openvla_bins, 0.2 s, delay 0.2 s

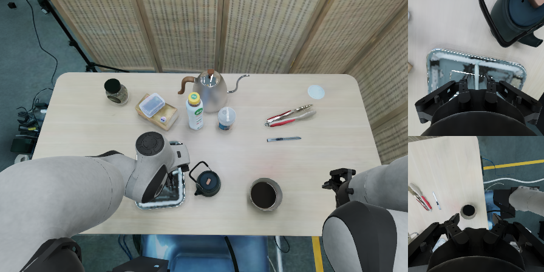R 298 168 537, 0 40 92, -16 91 -39, 85. L -134 140 852, -1 37 93, 26 89 -36, 40. Camera 869, 0 -38 -93

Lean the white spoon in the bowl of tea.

128 128 128 128 128 128 255 128 128 128 128 128 128 108
